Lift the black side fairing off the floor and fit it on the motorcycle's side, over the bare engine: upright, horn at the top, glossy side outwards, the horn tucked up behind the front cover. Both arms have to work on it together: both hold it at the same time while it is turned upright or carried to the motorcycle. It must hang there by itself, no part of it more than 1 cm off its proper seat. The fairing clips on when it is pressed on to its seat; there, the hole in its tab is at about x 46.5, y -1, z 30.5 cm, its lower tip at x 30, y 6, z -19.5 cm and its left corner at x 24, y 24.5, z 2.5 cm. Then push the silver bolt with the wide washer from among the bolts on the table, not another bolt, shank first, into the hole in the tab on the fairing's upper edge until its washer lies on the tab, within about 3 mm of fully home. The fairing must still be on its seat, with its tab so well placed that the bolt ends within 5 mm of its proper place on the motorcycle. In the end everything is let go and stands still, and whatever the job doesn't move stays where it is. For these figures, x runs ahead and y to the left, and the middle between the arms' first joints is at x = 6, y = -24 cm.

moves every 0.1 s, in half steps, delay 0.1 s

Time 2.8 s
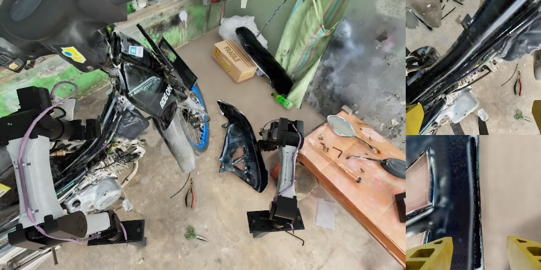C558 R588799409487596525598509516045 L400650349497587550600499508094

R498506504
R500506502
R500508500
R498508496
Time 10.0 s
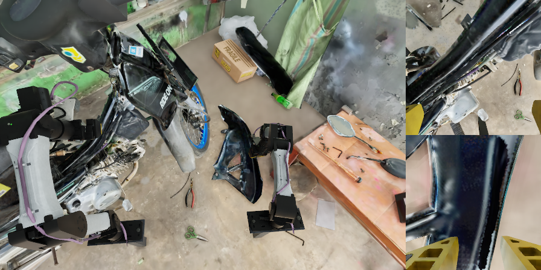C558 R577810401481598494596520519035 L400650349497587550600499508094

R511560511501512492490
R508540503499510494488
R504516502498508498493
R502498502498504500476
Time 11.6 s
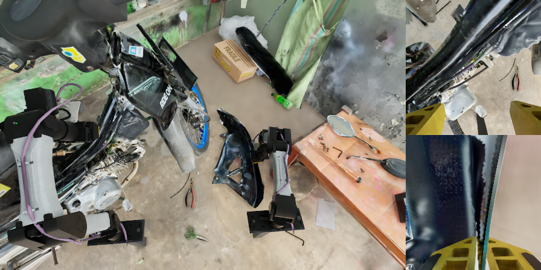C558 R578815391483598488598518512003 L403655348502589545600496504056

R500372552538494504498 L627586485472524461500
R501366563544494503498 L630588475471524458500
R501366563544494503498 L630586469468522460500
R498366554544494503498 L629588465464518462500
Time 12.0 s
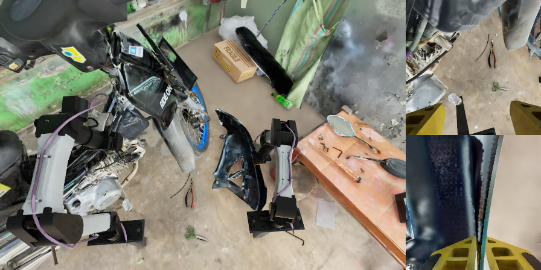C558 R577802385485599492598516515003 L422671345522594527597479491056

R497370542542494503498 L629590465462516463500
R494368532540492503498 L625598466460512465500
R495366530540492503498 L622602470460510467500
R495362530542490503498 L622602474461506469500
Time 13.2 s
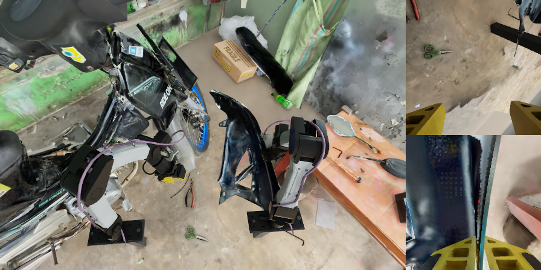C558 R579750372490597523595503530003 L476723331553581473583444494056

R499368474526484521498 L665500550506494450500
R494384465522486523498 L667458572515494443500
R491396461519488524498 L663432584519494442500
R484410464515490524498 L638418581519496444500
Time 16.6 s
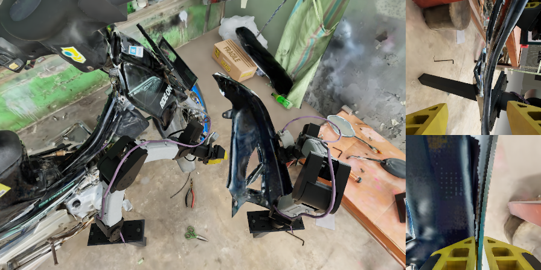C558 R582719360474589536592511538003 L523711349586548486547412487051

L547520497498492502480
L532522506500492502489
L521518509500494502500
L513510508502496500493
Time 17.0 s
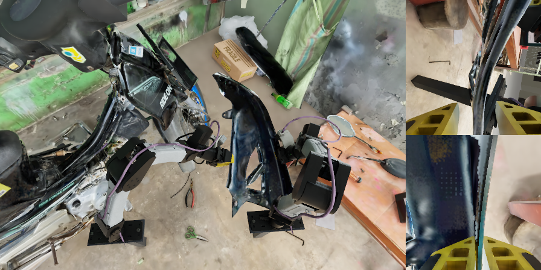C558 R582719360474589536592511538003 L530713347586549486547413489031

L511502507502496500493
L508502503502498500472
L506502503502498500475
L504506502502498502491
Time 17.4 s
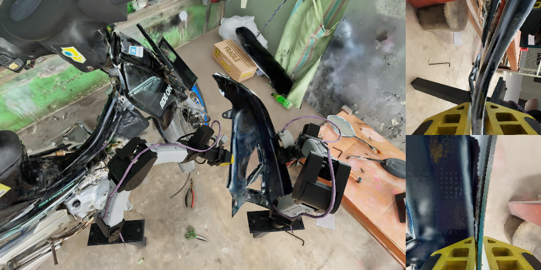C558 R582719360474590536592511538003 L532713348587548487547412488010

L502508502500496502492
L502508502500496502492
L500508502500496502492
L500506502
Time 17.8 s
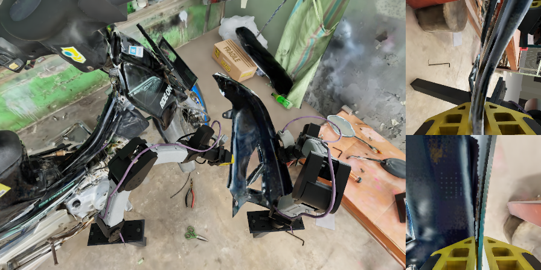C558 R582719360475589537592511538003 L532713348587548487546412487009

L500506500
L500506500
L498506500
L498506502
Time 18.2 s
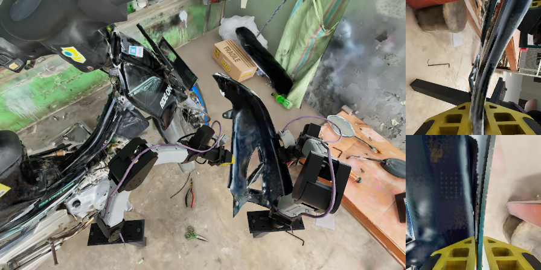C558 R583719360475589537592510538003 L532713347587548487546412487009

L496506502
L496506502
L496506502
L496506502
L496506502
L496506502
L496506502
L496504502
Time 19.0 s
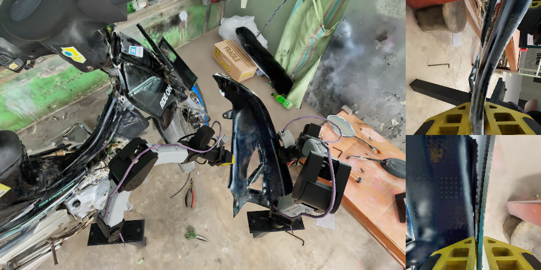C558 R583719360475590537592510537003 L532713347587547487546412487009

L496504502
L496504502
L496504502
L498504502
L498504500
L498504500
L498504500
L498504500
L498504500
L498504500
L498504500
L498504500
R496496500508500499498 L494502499504500502492
R492492499514500500498 L490502497512500501492
R482482496526502501498 L481498494524502503492
R476472497536502500498 L475490493534500502492
R464456498550502502498 L460478495548502504492
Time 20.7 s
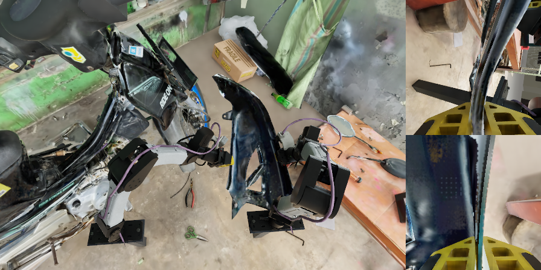C558 R582719358477588540593508536003 L531714346587548488546413483009

R455444505562502503498 L454470499560502503492
R436434499572504504498 L434462492570504504492
R422424493578506503498 L421454491576506503492
R405416485578506505498 L405444483574506503492
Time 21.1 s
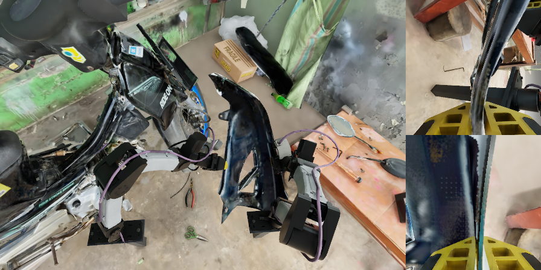C558 R574715352478577561594500533003 L522712341586551496546420462009

R399408482576506505498 L398436480572506502492
R394410478568506504498 L392436475566506500492
R393418471560508505498 L389440469561508499492
R395428470554512506498 L387448469557506499492
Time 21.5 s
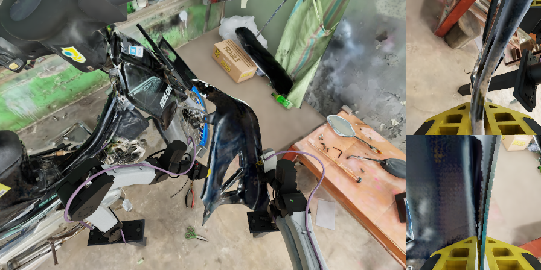C558 R555706344477553582594489533003 L504706333584553509547436439009

R399430470553518510498 L390446475559506497492
R397428482559524515497 L389440487563504495492
R392428491560526521497 L385434499565502494492
R387434501558524525497 L380436506563500493492
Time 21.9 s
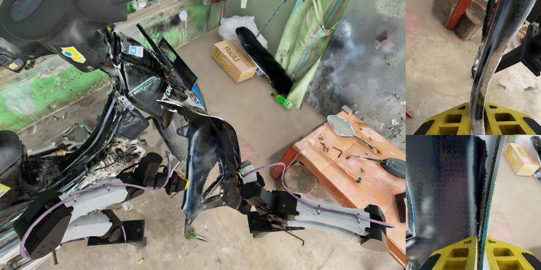C558 R534703335472539587591481538003 L483706323582556515548448430009

R384436507553520526497 L380436508561500493492
R381438516549516528497 L380436514557500495492
R381444522545514527497 L379436516555500494492
R378452530541512525497 L381442518551498498492
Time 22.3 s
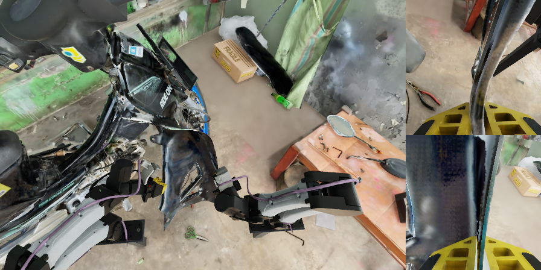C558 R512702334467524591591481538003 L461704320580555526552460425009

R375462536535508524497 L381446516548496502492
R374468544529504526497 L385446519544496505492
R378466546524498523497 L387444517542498505492
R386468543518490520497 L398448512540498505492
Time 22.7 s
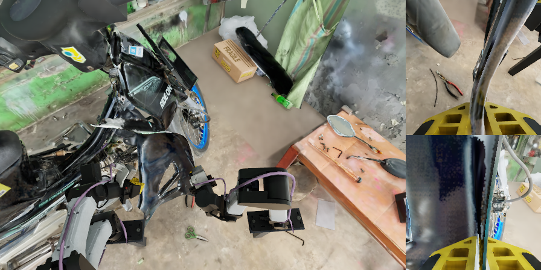C558 R488704339463513592591483539003 L439704322573556539564466431009

R386474543512486518497 L403452507540496505492
R396484544506484517497 L415458506535494508492
R406490545502482516498 L427460508531492510492
R422494543498486516498 L442460511527490509492
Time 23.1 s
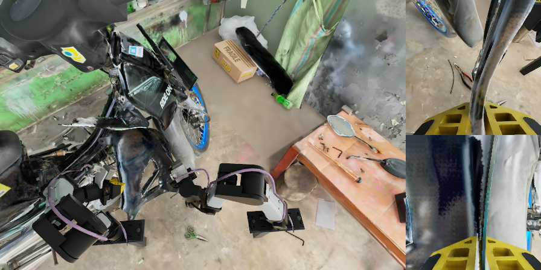C558 R467705345451510587586487550003 L420704321567558547571467438009

R433500540496486514498 L452464513523488507492
R452502533495492511498 L466468514521492507492
R465504526495494511498 L474468515519494506492
R484502516497500510498 L486468514520498504492
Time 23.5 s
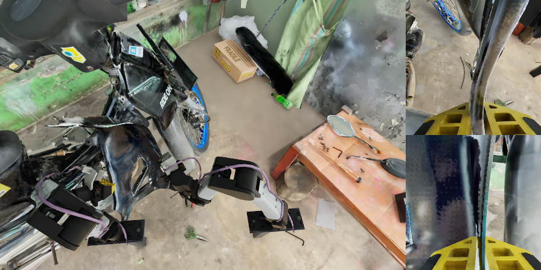C558 R456705351441512580580490560003 L412703321562559552577469444009

R495502509499504510498 L492468513520500504492
R504502504501508510498 L496468514522502505533
R506500503501510510498 L498466514522502503533
R505498505501510512498 L498466516522500503524
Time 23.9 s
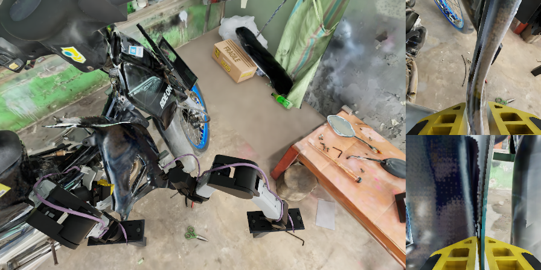C558 R454707352439515578578490562003 L411704320561561551577470444028

R504480504504510519498 L496464520524498503500
R502462504505508523498 L487456511522498501500
R499454506507508525498 L476452499520496498500
R499448506507506527498 L467450490516494504500
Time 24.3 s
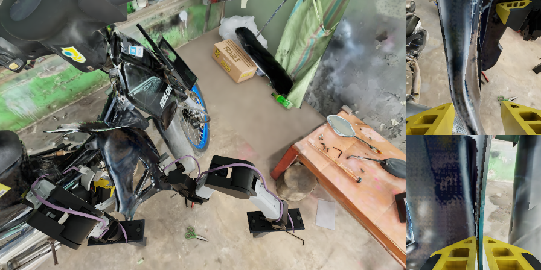C558 R455713351441520578578487562003 L410701320560560553578474443040

R499448508507506527498 L468454480509494509500
R499450510507506527498 L469460486500488534500
R497450508505504525498 L466464496495482556500
R499454510505504523498 L466450518502476571460
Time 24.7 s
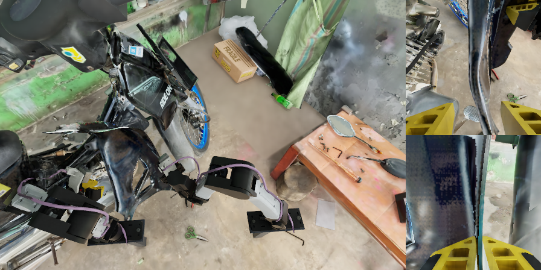C558 R454712351441518579578488561003 L403695317549565557583484446040

R501460510504504521498 L457438539512470574460
R501466510504504517498 L461410558531464564482
R503474508503504512498 L466386568550462556500
R503482508503504506498 L486358565568466542500
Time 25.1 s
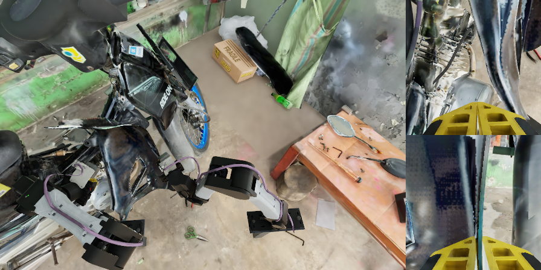C558 R454708351440513579579493561003 L402685320514575564586523454000

R501490506 L503340561579472529500
R502496504 L521338545581482515500
R498498500 L532342534580490507500
L528366521566496502500
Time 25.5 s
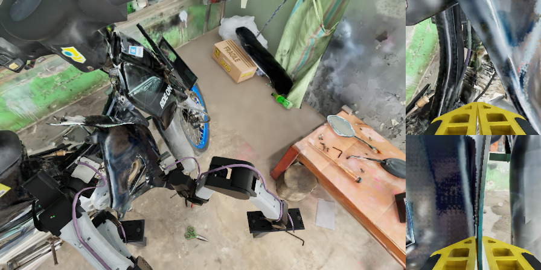C558 R454707351441510580580495560003 L406667325496553585583549473000

L524386515557500499500
L511414513542498499500
L507432513532500502500
L505444513526502503500
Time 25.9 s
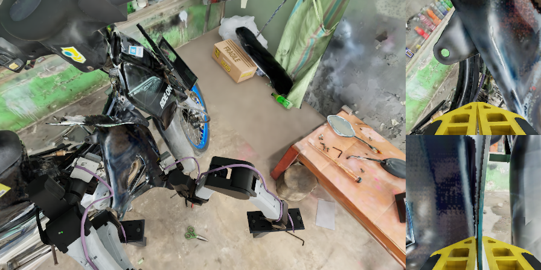C558 R454706352441510580580495560003 L409657325495537593584552484000

L499450512522500505500
L499452512521502507500
L501452512521504507500
L501456510521504509500
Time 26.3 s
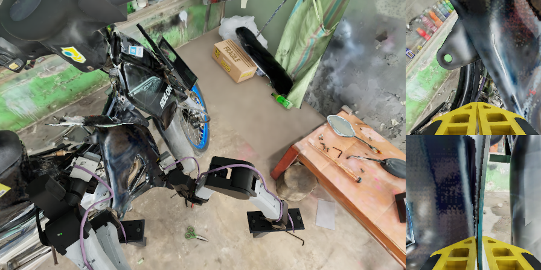C558 R454706352441510580580494560003 L409656326494535594585551486000

L503462508517506508500
L501468506513504508500
L501478506509502505500
L502488504506502503500
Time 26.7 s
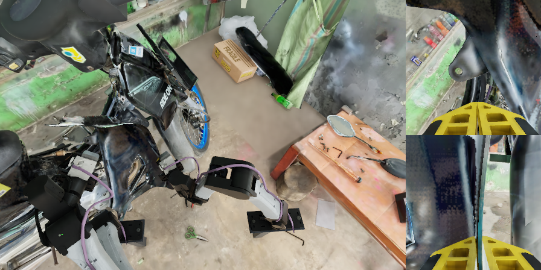C558 R454706352441510580580494560003 L409652327495528596584554489000

hold
L494504499
L496506500
L500508500
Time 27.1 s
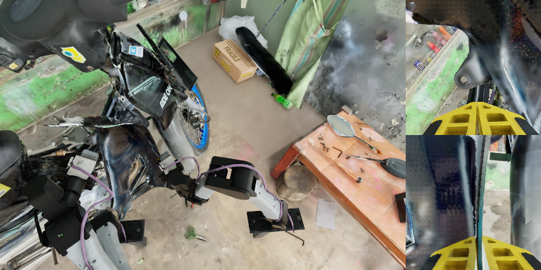C558 R454707352441511580580493560003 L410650327495526596583555490000

L502508500
L498508500
L496508500
L498508502
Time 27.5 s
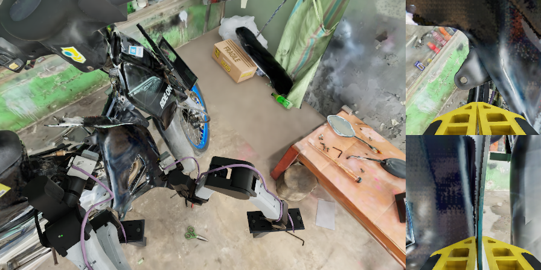C558 R454707352441511580580493560003 L410650327494525597583555490000

L500508502
L500506500
L498504500
hold
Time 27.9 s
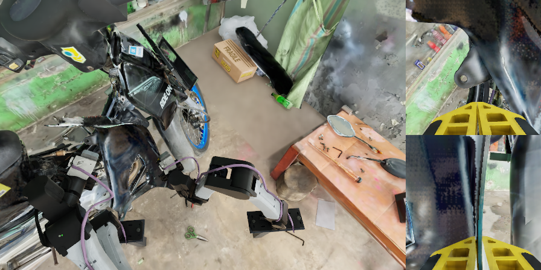C558 R454707352441511580580493560003 L410650327495526596583555490000

hold
L502504500
L502504500
hold
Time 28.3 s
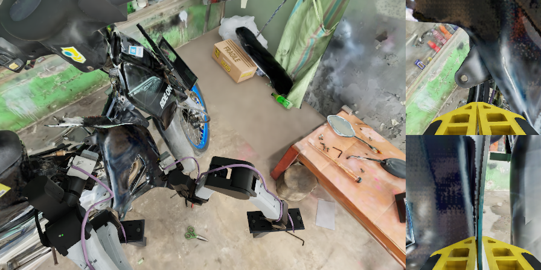C558 R454707352441511580580493560003 L410650327495526596583555490000

hold
hold
hold
hold
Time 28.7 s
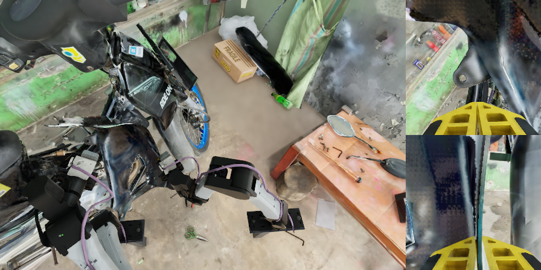C558 R454707352441511580580493560003 L410651327495526596583554489000

R500504502499500506498
R500512502499500512498
R500522502498500520498
R500532502497500528498
R499548506495498530498
R501558510491498529498
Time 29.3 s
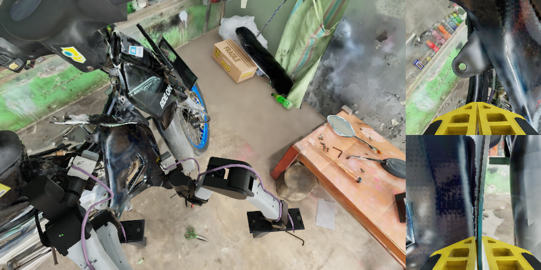C558 R453707352441506580580500559003 L410651327495526596583554489000

R500552514491496523498
R500540514492496519498
R499524510494496517498
R497516506496496516498
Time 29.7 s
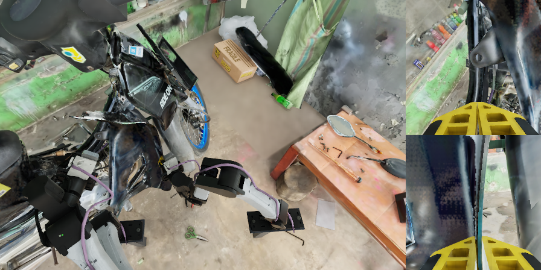C558 R453714354441505581581507558003 L410651327495526596583554489000

R498514502498496514498
R500516500499496510498
R502520498499496508498
R504522498499496506498
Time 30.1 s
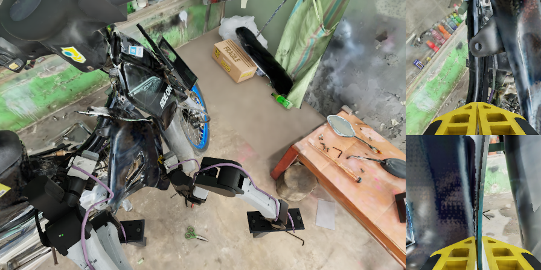C558 R453713355441503581580511558003 L410651327495526596583554489000

R504522498499496506498
R504522498499496506498
R504516498499498506498
R502500496501498508498
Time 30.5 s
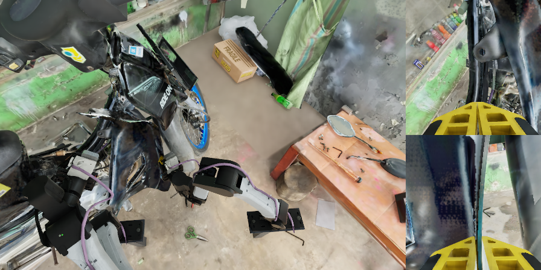C558 R453716355440505580580511559003 L410651327495526596583554489000

R502484498503500510498
R502484498503500510498
R502484498503500508498
R502484498503500508498
R502484498503500508498
R504484500503500508498
R502484500503500508498
R502484500503500508498
R502484500503500508498
R502484500503500508498
R502484500503500508498
R502484500503500508498
R502484500503500508498
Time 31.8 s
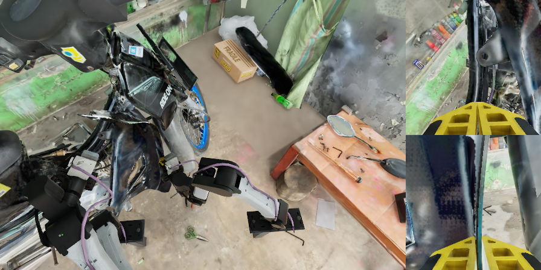C558 R453717355439505579579511560003 L410651327495526596583554489000

R502484500503500508498
R502482500503500508498
R502482500503502508498
R500482500503502508498
R500478504503500510498
R499476510503502510498
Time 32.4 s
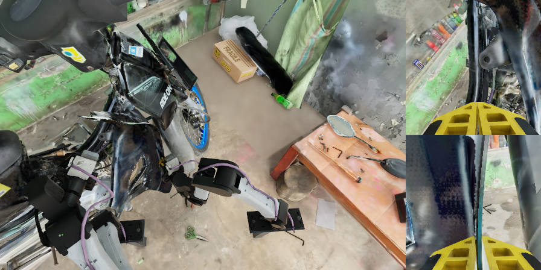C558 R453719355439506579579511560003 L410651327495526596583554489000

R498476514501502512498
R496478518501500512498
R495478522501500512498
R497476528501502512498
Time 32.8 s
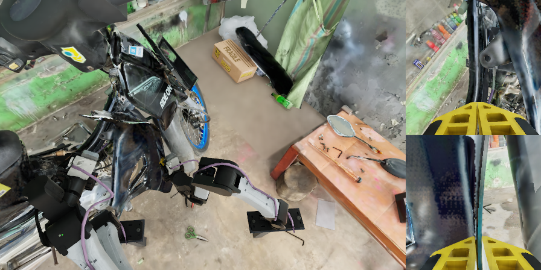C558 R453719355439507579579511560003 L410651327495526596583554489000

R496474532501504512498
R493474529503502512498
R486474516503498512498
R483474506503498510498
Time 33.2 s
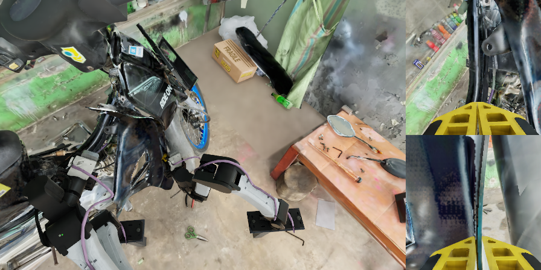C558 R456720360441507581581512558003 L410651327495526596583554489000

R482474500503496510498
R482472500503496510498
R482472500503496510498
R482472500503496510498
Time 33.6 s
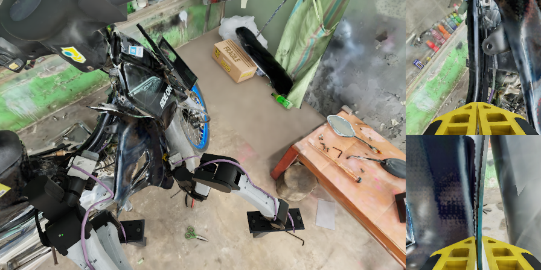C558 R455720361441507580581512558003 L410651327495526596583554489000

R484474500503498510498
R486474500503498508498
R490474501503498508498
R496474502505500511498
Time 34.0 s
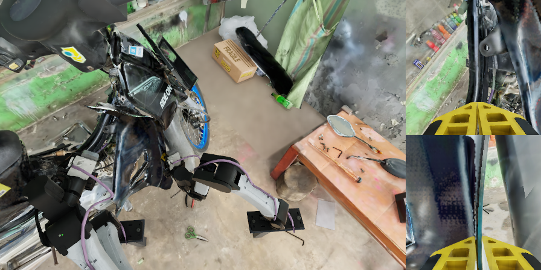C558 R454720361440507579580513559003 L410651327495526596583554489000

R498476502505502511498
R500476502505502511498
R502476502505502511498
R502476502505502511498
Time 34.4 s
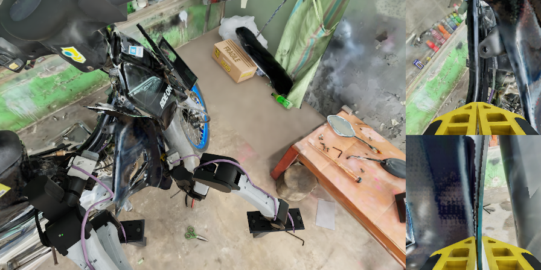C558 R453720361439507579579513560003 L410651327495526596583554489000

R502476502505502511498
R500486496505502509498
R499494492507502509498
R500492482507502509498
R501490470507500509498
R503484460507498507498
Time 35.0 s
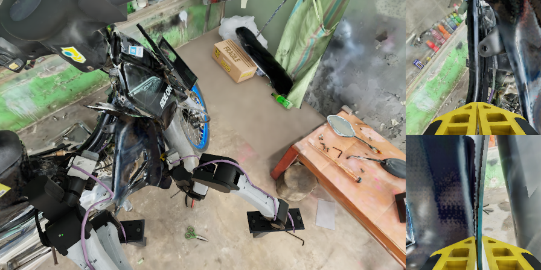C558 R453720361441507580580513558003 L410651327495526596583554489000

R505482458507498507498
R510476469507498507498
R514468480507500507498
R517466494507500509498
